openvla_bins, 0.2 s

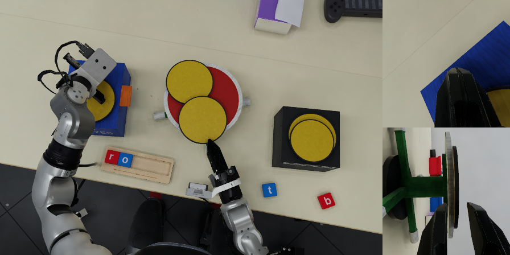R 43 40 759, -36 -91 18, 1 -20 -98, 20. L -226 -143 790, 5 -56 83, 68 63 38, 0. Camera 846, 0 -24 -97

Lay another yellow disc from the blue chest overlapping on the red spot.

133 136 125 128 128 128 61 128 129 131 128 128 128 0
